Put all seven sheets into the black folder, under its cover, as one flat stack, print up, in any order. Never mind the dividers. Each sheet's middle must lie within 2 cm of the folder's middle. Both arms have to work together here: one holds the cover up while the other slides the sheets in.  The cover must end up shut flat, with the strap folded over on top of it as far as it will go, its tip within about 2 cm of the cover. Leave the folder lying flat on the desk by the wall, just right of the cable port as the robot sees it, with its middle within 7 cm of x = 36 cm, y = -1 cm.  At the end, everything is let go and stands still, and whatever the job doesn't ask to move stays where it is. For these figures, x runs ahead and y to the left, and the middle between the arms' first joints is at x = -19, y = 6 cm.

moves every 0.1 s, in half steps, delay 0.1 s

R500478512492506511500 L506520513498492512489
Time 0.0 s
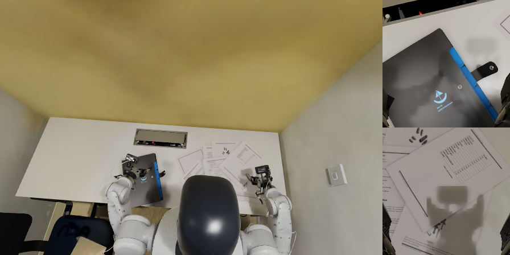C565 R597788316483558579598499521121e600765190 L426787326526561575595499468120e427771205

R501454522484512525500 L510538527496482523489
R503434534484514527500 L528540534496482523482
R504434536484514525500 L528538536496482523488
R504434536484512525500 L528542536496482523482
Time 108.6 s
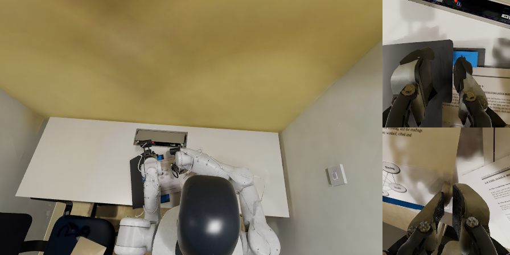C565 R475817320474596495595526519008e561742292 L433802347476576560597512522020e451780234

R446530492503500506500
R434532482499498508500
R439534485502500510500
R447534488504500510500
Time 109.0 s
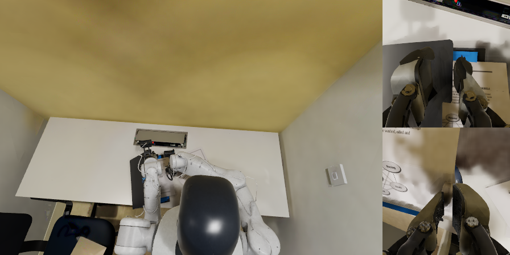C565 R463823319469595497593531520008e552746289 L433802347476576560597512522020e451780234

R455530485502500510500e469514485
R468520491501500506500
R479520495503498504500
R477518494505498505500
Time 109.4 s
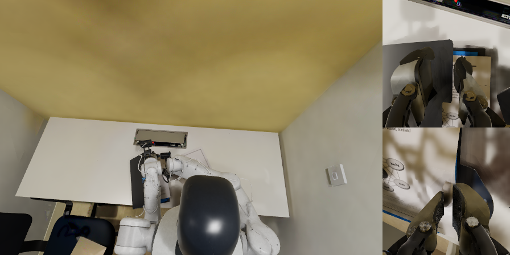C565 R456828317464593498591535520008e547748286 L433802347476576560597512522020e451780234

R479518493503500506500
R481514493503500506500
R485512494
R485508494503498504500
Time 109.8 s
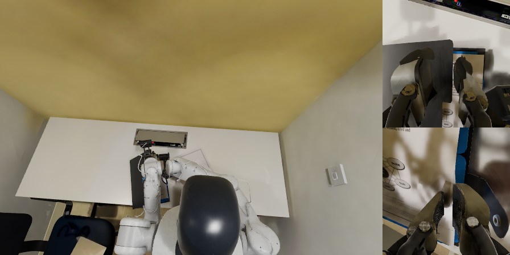C565 R454831316462592500590537521008e545750284 L433802347476576560597512522020e451780234

R485506494
R487508494501500504500
R487508494503500504500
R489506496
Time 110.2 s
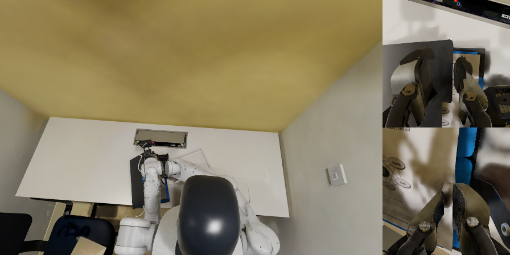C565 R452832316460592501590539521008e544751283 L433802347476576560597512522020e451780234

R491502497
R493500497
R495500497
R495500497
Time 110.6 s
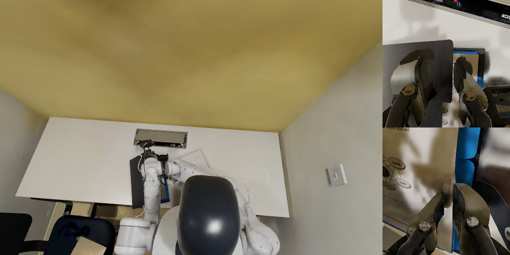C565 R451833316460592501590539521008e544752282 L433802347476576560597512522020e451780234

R496500499
R496498499
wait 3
R500500498500498502509
R500500500500498502509
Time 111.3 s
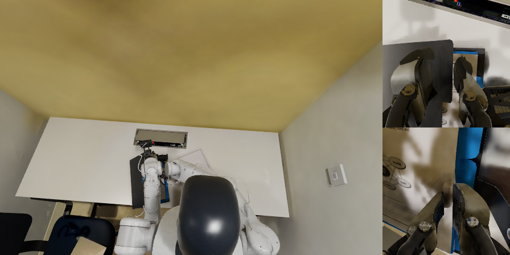C565 R450832315459591501589540523010e544752282 L433802347476576560597512522020e451780234

R505502503500502500506
R505504505
hold
hold
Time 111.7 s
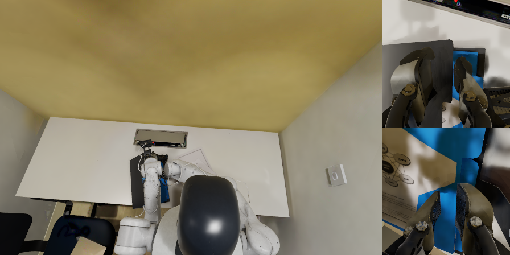C565 R451833316459591501589540522016e544752282 L433802347476576560597512522020e451780234

R500500500500500500515
R500500500500500500515
R500500500500500500509
hold
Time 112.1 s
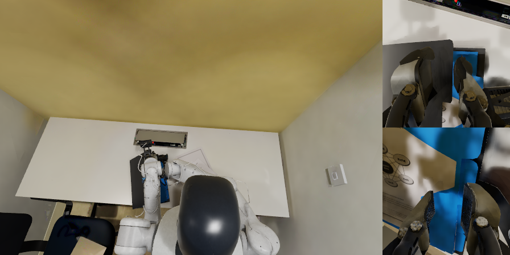C565 R451833316459591501589540522029e544752282 L433802347476576560597512522020e451780234

hold
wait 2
R519462503496498515500
R537424506493496530500
R560434523495500521500
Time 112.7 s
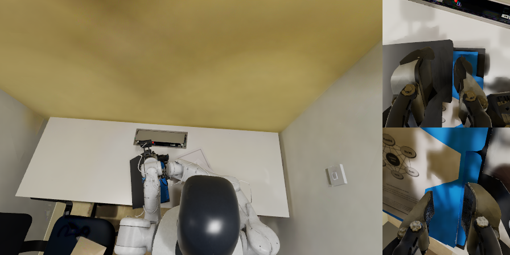C565 R452828315452588499586547522030e550752284 L433802347476576560597512522020e451780234

R566458522495500507500
R559472517
R562478521496500501500
R568482518
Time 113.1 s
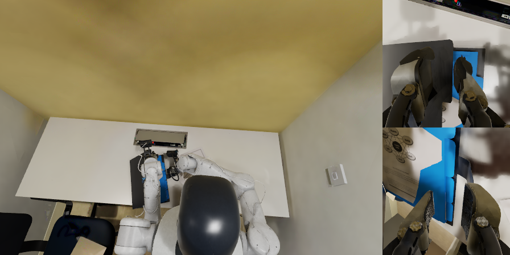C565 R466819319447585495582553520030e568751287 L433802347476576560597512522020e451780234

R570486517496500501500
R569490513496492501500
R571494511496484501500
R573498511498484500500
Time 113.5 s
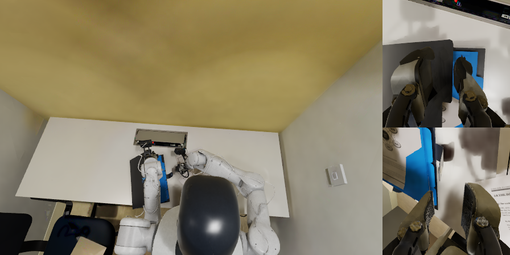C565 R478817321446584490581554523030e578749288 L433802347476576560597512522020e451780234

R574502508498484498500
R576506504498482498500
R572506507498482500500
R576508508498482500500
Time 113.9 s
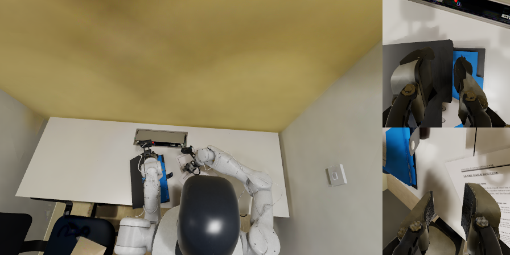C565 R493818322448583481577556532030e585745288 L433802347476576560597512522020e451780234

R576508506498480500500
R574508507498482498500
R574508507498482498500
R576506506498482500500
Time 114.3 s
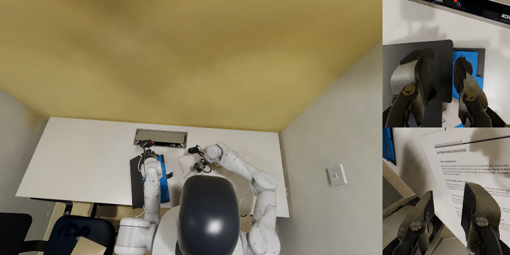C565 R509819322451582471569557544030e591743287 L433802347476576560597512522020e451780234

R576508506498482500500
R574508507498482500500
R574508505498482498500
R568506505498484498500
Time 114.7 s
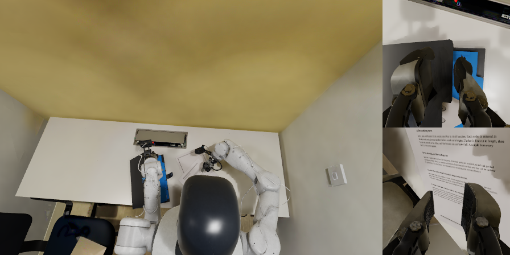C565 R523820323455581463562559552030e594741286 L433802347476576560597512522020e451780234

R543504505500492500500
R535502503500494500500e503478508
R535502501498490500500e500476510
R539504506500490498500
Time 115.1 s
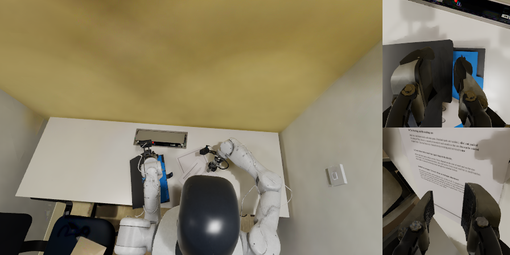C565 R532821323457580459557560556030e595739287 L433802347476576560597512522020e451780234

R529502504500494498500
R520500501498496498500
R518500501498496500500e495482509
R514502502e496478511
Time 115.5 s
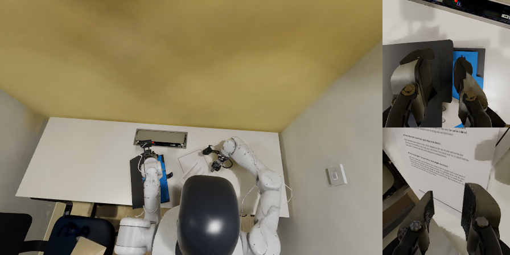C565 R536821323458580456555560558030e594738288 L433802347476576560597512522020e451780234

R517502503502496498500
R515500504500496498500
R512500502500496500500
R510500500
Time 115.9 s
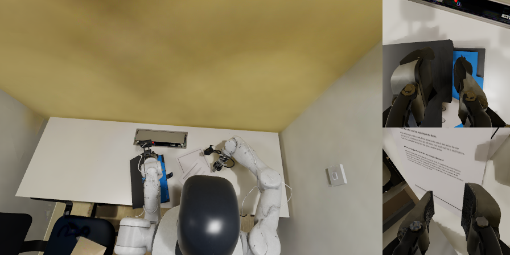C565 R539822323460580455554560559030e594735289 L433802347476576560597512522020e451780234

R506500499e495486507
Re493486507
hold
hold
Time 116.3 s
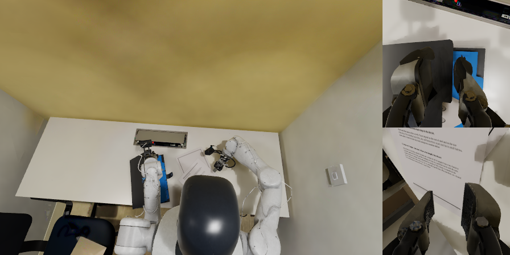C565 R540822323460580455553560559030e594734289 L433802347476576560597512522020e451780234

hold
hold
hold
hold
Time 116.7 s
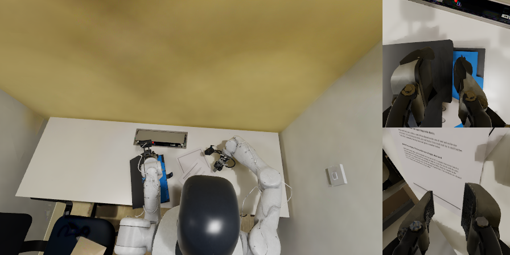C565 R540822323460580455553560559030e593734289 L433802347476576560597512522020e451780234

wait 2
R498530502
R496560503
R497572496
R499556496
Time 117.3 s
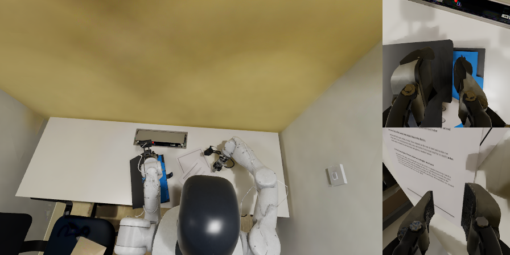C565 R539830324460580455553560560030e589738290 L433802347476576560597512522020e451780234

R502544498
R504530499
R504522497
R504518499500500498492e480504503
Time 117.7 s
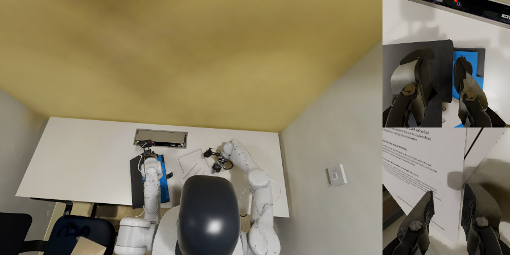C565 R539836324460580455553560560030e583742289 L433802347476576560597512522020e451780234

R502518498500500498492e478504503
R504516499500500498483
R503514495498500498487
R503510493498500498490
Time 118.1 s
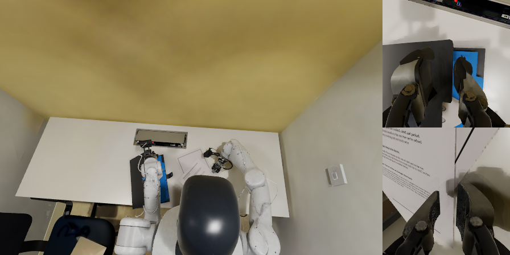C565 R539838324460580455553560560014e580743290 L433802347476576560597512522020e451780234

R501506496
R501504496
R501504496
R501504496
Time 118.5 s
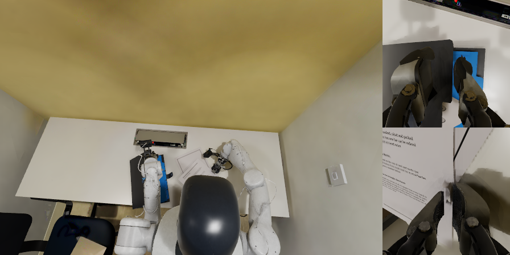C565 R539839324460580455553560560008e580744290 L433802347476576560597512522020e451780234

R504492497
R504480497
R507442505
R509412509
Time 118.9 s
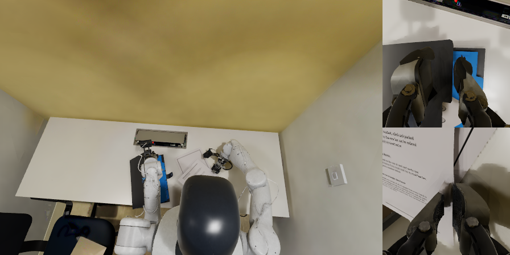C565 R539834323460580454554561559008e584739290 L433802347476576560597512522020e451780234

R508398513
R506396513
R506398511e537422504
R508398513e531422503
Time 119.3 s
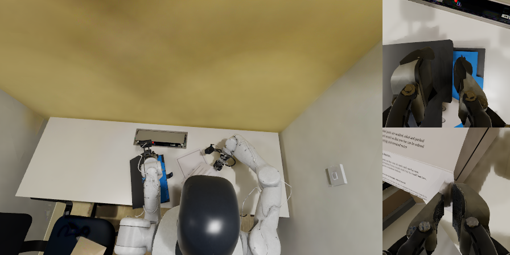C565 R540817324460579454553561559008e593729291 L433802347476576560597512522020e451780234

R514400512
R512398510
R505438507
R501478508
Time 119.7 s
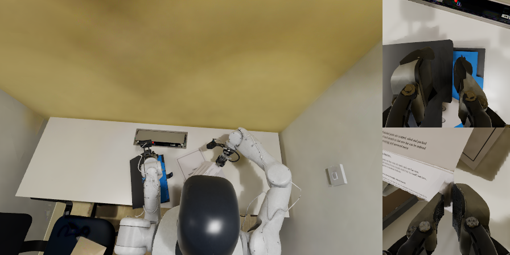C565 R541798326460580454553560559008e598717291 L433802347476576560597512522020e451780234

hold
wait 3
R472502500500516500500
R441506501502532500500
R431506497502536500500
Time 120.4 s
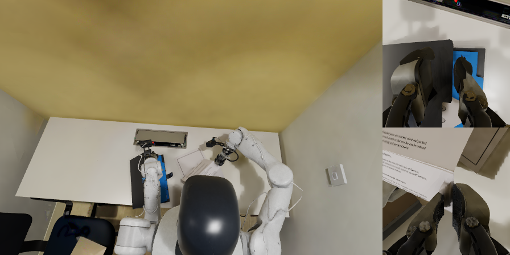C565 R537797327457580459559560554008e599715290 L433802347476576560597512522020e451780234

R435504496502536498500
R435504496500536498500
R433504498500536500500
R431504499502536500500
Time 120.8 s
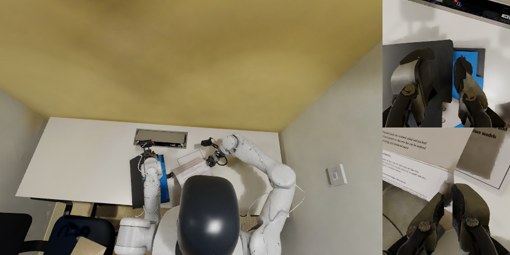C565 R523798327448581473573559536008e601715289 L433802347476576560597512522020e451780234

R430506495502536500500
R430512491502526498500
R431518487501518496500
R444514489501510496500
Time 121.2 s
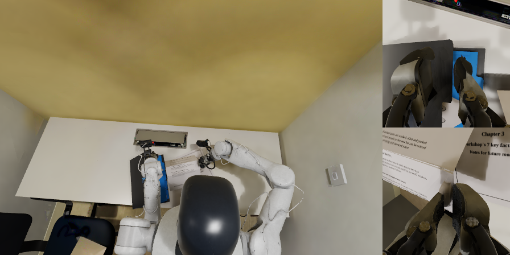C565 R508801327445583488581556517008e598717290 L433802347476576560597512522020e451780234

R447518486501502494500
R442526489501500492500
R433530484501500492500
R458518490501500494500
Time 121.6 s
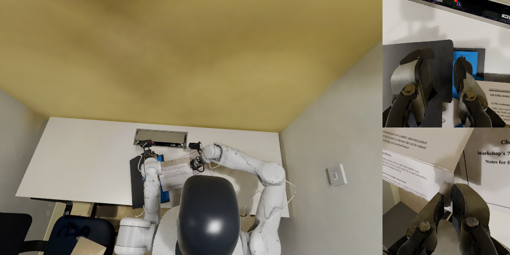C565 R498805325449585489584552516008e591719293 L433802347476576560597512522020e451780234

R458518490501500494500
R446526494503500491500
R431532485503498491500
R456520491
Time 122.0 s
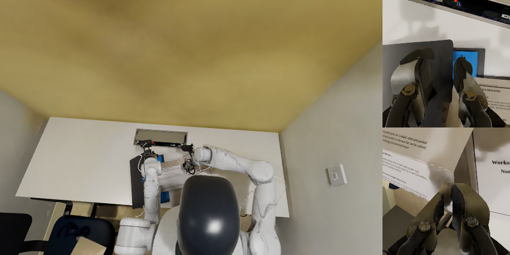C565 R488810323454588490587547517008e581722296 L433802347476576560597512522020e451780234

R458520490
R448528494501502496500
R435534484
R458522490
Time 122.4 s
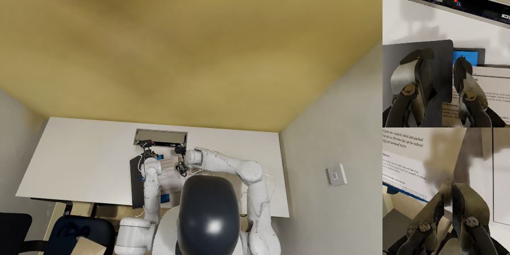C565 R477815321457590491588544517008e570726297 L433802347476576560597512522020e451780234

R460522492502500498500
R448528494503500495500
R437532484503498495500
R441536487504500497500
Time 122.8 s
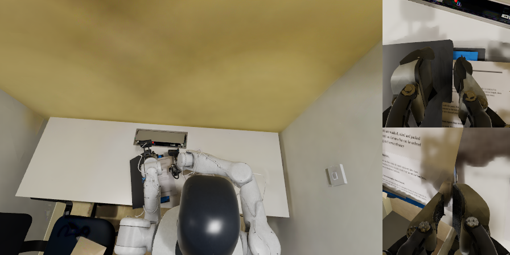C565 R466821318459591492589542518008e558731295 L433802347476576560597512522020e451780234

R448534490504500499500
R456530491504500499500
R471520495e475528484
R479520497504500501500e486528486
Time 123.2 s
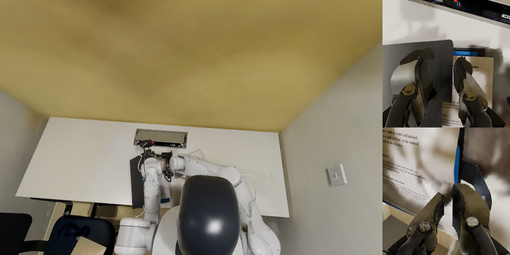C565 R457826317459591494589541519008e549735292 L433802347476576560597512522020e451780234

R479518495
R481516495503500504500
R486514498
R492514499
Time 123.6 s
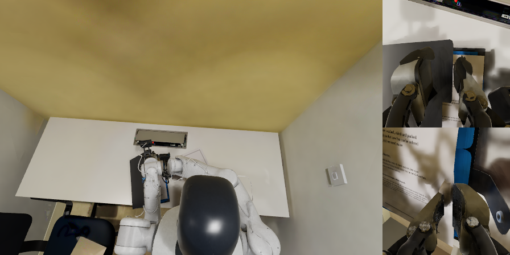C565 R453830316457590496588543520008e545739290 L433802347476576560597512522020e451780234

R492510499502500502500
R491510497
R492510499
R492508499
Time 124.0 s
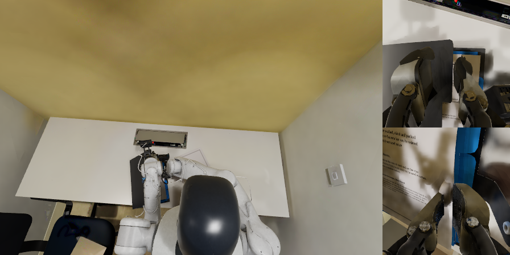C565 R451832315456590496588543520008e544741288 L433802347476576560597512522020e451780234

R494506499502500502500e499516492
R498504500e503514493
hold
hold
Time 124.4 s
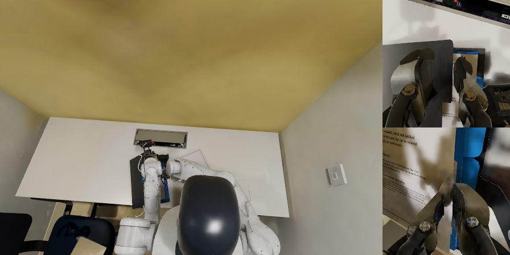C565 R450832315456590497588544520008e543743287 L433802347476576560597512522020e451780234

hold
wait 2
R500500500500500500509
R500500500500500500509
R500500500500500500506
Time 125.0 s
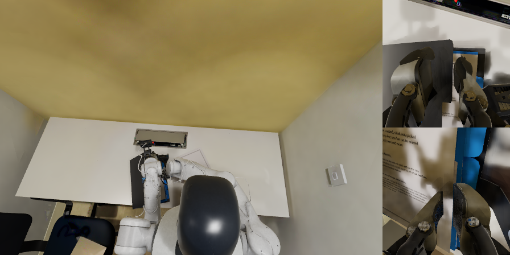C565 R451832315456590497588544520012e543743287 L433802347476576560597512522020e451780234

hold
hold
hold
R500500500500500500515
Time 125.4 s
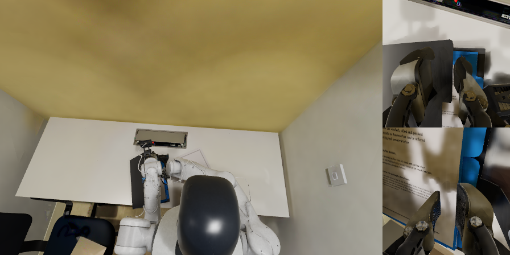C565 R450832315456590497588544520016e543743287 L433802347476576560597512522020e451780234

R500500500500500500515
R500500500500500500509
hold
hold
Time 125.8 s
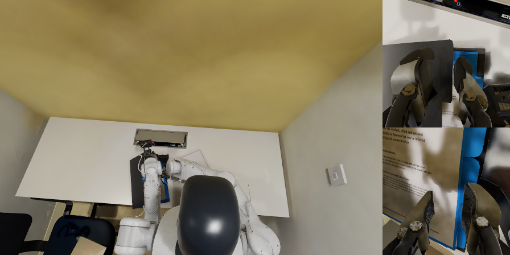C565 R450832315456590497588544520030e546742288 L433802347476576560597512522020e451780234

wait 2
R521460505498498511500
R542422510496496523500
R563430528497500517500
R567460526
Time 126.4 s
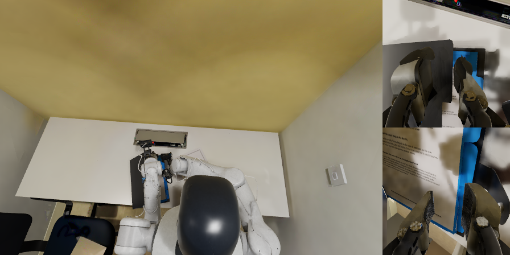C565 R456824316448585494583552520030e555740292 L433802347476576560597512522020e451780234

R566474520498500500500
R541482514
R543488517498500500500
R555488516
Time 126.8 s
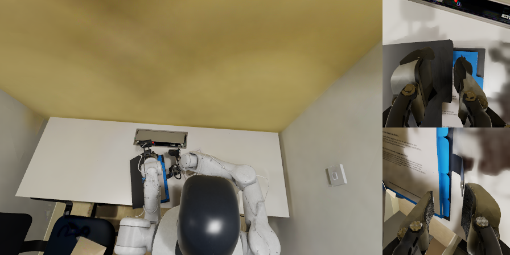C565 R468819319447584492582554520030e568736294 L433802347476576560597512522020e451780234

R573490527498502498500
R545494517
R545498515500496500500
R557498515498492502500
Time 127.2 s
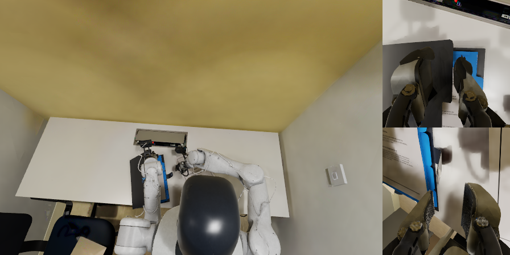C565 R478817323447584491582554519030e576734294 L433802347476576560597512522020e451780234

R577502526498494500500
R548502519
R548504519500496500500e525504494
R557504517498492502500e531504491
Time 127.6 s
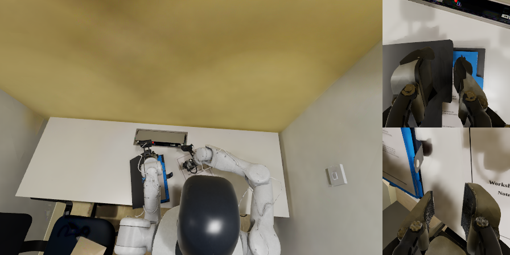C565 R489817326446583487580555523030e582732294 L433802347476576560597512522020e451780234

R575508527498496502500
R548506519
R547506517500496500500
R557504517498492500500
